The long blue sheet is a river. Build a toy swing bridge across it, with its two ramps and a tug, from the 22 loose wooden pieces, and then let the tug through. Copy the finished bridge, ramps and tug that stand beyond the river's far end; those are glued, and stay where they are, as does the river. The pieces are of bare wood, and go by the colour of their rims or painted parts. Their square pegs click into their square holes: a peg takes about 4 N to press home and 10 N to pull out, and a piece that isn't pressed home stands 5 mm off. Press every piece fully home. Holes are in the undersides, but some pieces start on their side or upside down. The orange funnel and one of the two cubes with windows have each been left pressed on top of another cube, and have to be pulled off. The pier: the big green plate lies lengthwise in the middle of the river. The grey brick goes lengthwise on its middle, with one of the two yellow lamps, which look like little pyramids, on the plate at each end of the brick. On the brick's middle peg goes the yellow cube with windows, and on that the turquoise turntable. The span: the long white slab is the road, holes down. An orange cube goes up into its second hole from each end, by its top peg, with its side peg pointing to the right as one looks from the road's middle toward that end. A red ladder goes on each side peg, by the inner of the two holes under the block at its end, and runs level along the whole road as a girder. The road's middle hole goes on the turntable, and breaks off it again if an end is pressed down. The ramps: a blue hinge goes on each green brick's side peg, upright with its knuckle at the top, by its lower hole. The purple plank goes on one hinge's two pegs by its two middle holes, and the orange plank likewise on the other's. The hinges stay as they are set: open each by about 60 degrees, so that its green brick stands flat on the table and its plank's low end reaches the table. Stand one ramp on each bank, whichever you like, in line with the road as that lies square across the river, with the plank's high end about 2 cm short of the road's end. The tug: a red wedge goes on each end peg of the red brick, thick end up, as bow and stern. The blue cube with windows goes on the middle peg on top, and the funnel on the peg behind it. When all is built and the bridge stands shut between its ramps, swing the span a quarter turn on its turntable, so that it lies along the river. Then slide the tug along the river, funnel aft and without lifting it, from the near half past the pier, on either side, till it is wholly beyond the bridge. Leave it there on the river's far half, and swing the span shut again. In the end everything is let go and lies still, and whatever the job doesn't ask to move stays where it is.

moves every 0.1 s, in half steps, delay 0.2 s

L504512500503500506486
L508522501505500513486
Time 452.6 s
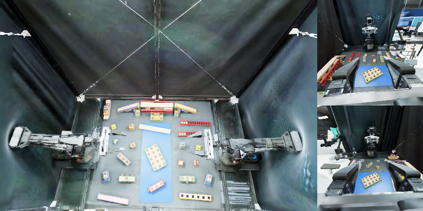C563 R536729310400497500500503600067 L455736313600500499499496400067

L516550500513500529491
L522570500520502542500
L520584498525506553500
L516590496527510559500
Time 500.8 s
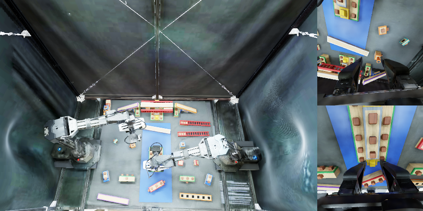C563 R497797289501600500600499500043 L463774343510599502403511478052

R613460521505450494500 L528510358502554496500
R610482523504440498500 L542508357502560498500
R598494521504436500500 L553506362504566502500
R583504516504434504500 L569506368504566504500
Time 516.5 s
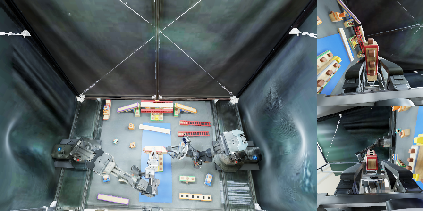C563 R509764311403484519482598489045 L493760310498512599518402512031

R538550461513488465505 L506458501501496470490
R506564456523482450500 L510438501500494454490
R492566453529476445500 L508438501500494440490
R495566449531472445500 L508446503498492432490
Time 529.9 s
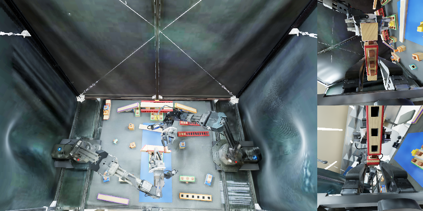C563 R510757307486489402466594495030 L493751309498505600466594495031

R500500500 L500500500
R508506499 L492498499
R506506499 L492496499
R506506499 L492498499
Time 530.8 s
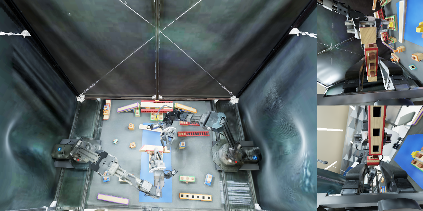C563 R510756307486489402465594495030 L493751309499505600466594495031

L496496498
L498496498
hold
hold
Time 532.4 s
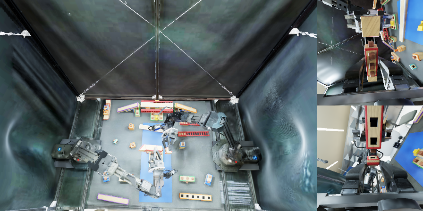C563 R511758306486488402465594493030 L492750309498505600466594495031

R494502501
R494502499
R494504499
R496502500
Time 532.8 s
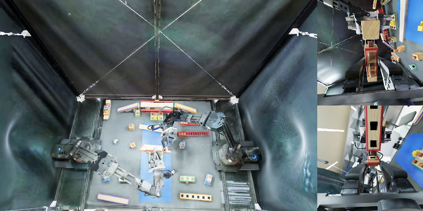C563 R510758307486487402465594493030 L492750309498505600466594495031

hold
hold
hold
hold
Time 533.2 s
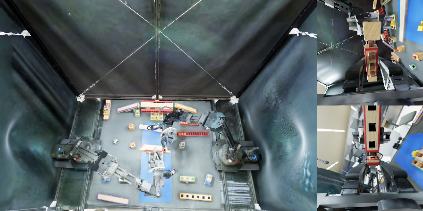C563 R510758307486487402466594493030 L492750309498505600466594495031

R496498500500502498490
R492494503498502496490
R490492503500502500490
R491492505
R492494503504502504490
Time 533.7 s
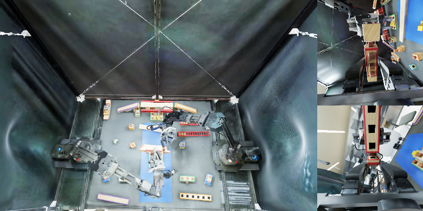C563 R509757307485487402467594492030 L492750309498505600466594495031

R491494505504502504490
R491494505504502504490
R494494503504500504490
R494494503
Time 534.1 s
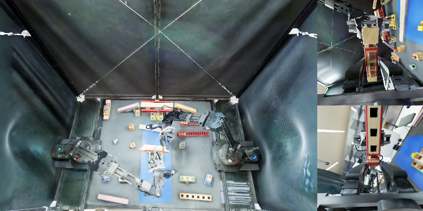C563 R508756307485488402465594493030 L492750309498505600466594495031

R496496504
R491494505500504502490 L502504498
R485490505 L504506500498502502490
R480486504498506504490 L506506499
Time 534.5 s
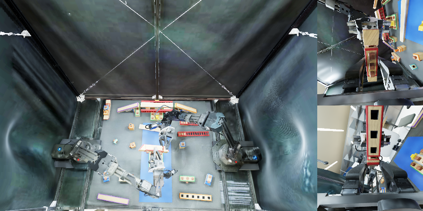C563 R507756307486488402465593494030 L492750309498505600466594495031

R475482506496506504490 L508508501
R471480505495508506490 L510506501
R469478507495510506490 L510508501
R465472509493512507490 L514510499498506500490
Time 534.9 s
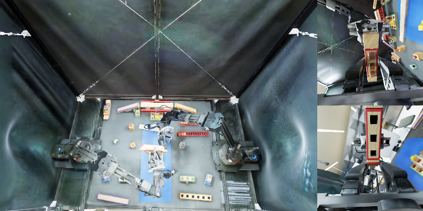C563 R505755307486487402466594493030 L492750309498505600465594495031

R459470510491512507490 L518512502498506500490
R457466512491514509490 L522514504500508500490
R455466510493516509490 L526516504500508500490
R459466512493518509490 L528518503500510500490
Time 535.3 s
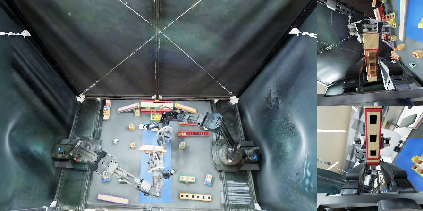C563 R504754307487486402466594491030 L490749309496506600465594493031

R459468512493518509490 L530520503500510500490
R469478509495516508490 L524516504500508500490
R477484510499512506490 L516512504502506498490
R491494507502508504490 L512510501502506500490
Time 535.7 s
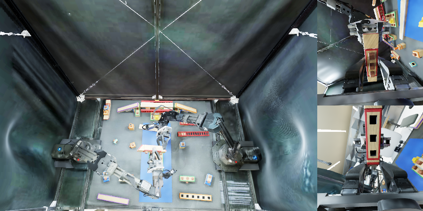C563 R504754307487485402466594491030 L490749309496506600465594493031

R506504503504504502490 L506508501502504498490
R518514502506500499490 L508508503
R530520501508496497490 L508506501
R532520499509494495490 L504502500
R530518499509494495490
R526518500507494495490
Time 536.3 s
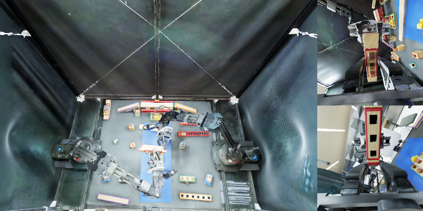C563 R505755306488487402466594492030 L492750309499507600465593493031

R524518500506494497490 L496498502
R524516502506494497490 L494500501
R522516502505494494490 L494498501
R522516500505494494490 L494498501
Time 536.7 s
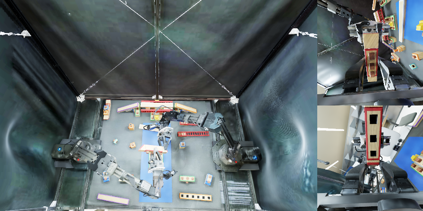C563 R506756306488488401466594493030 L492750309500507600465593494031

R522516502505496494490 L494500501
R522516502505496494490 L494498501
R522516500505494494490 L494500501
R522514500506494497490 L492498501
R522516500505494494490 L494498501
R520516502505496494490 L492498501
R522516500505494494490 L492498501
R522516500505494494490 L492498501
R522516502505496494516 L494498501
R520516502505496494516 L494498501
R520514502504496496514 L494498499
R510506503
R504500504
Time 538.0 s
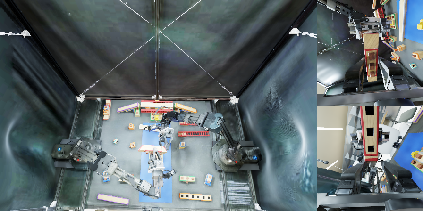C563 R508758306491491401469595494045 L491750309498505600466594494031

R502498504
R500498504
hold
hold
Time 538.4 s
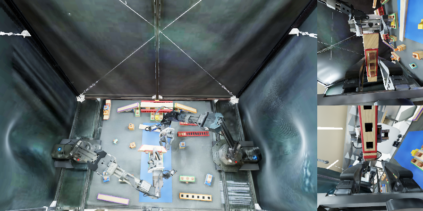C563 R509758306490490401468595494046 L491750309498505600466594494031

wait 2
R500496518502500500500 L502510500495502508490
R503494534502498502500 L502516500491504513490
R527490549518496502500 L500534500477508528490
R547488555532492499500 L500548498468512537490
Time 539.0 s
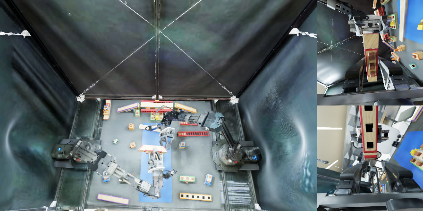C563 R509758308490491401468594495046 L492751309499507600464593493031

R570484529549488497500 L497554490460516544490
R582480504557488495500 L491558485453520548490
R578488487551488495500 L486560475449522547490
R567500488543490494500 L485562468447524545490
